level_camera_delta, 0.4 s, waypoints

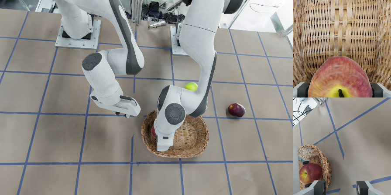R -30 676 210, 33 89 -33, -85 43 32, 38. L 150 769 161, 0 100 1, -3 1 -100, 70. Camera 847, 11 91 40, 99 -12 0

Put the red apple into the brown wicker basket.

R500500500500500500502 L500498502500500500495
